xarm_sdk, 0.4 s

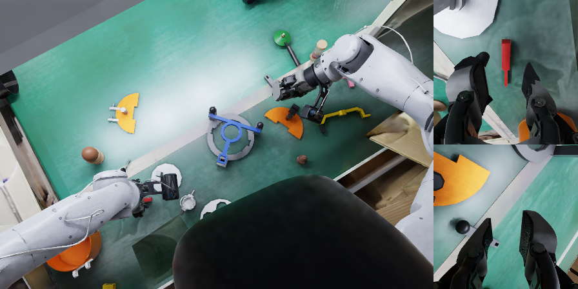R 439 -281 77, 7 67 -74, 34 68 65, 30. L 301 201 62, -1 -7 -100, -97 23 0, 33. Camera 192 19 1037, 18 -7 -98, -37 -93 0
right.set_servo_cartesian([439.0, -280.7, 76.5, 138.5, -10.5, 162.3])
right.set_gripper_position(214)
left.set_servo_cartesian([300.7, 201.3, 62.1, -179.9, -4.0, -103.0])
left.set_gripper_position(234)

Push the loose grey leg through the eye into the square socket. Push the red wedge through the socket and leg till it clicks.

right.set_servo_cartesian([439.6, -289.5, 77.5, 144.5, 1.3, 174.5])
right.set_gripper_position(211)
left.set_servo_cartesian([300.7, 201.1, 62.2, -179.9, -4.0, -103.0])
left.set_gripper_position(231)
